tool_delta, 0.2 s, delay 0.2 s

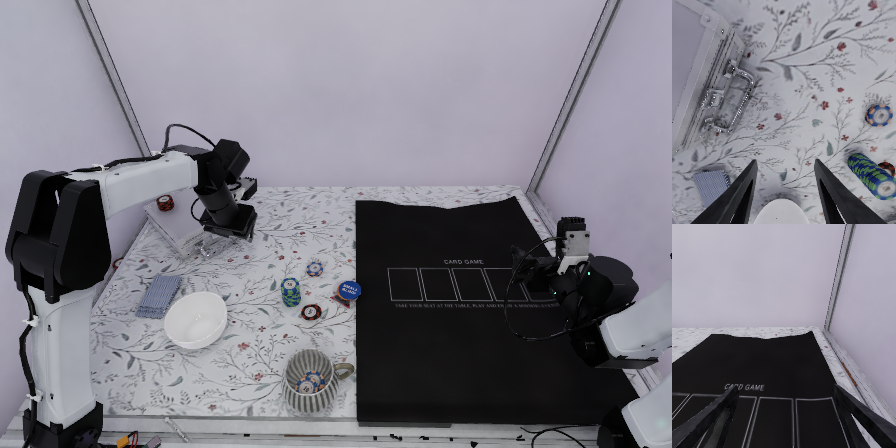R 409 552 522, -4 14 99, 100 2 4, 95. L -232 573 599, 5 96 27, 96 2 -26, 56. Camera 680, -1 67 74, 100 2 0

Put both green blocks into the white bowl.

R500500500500500500500 L461564486499491506501
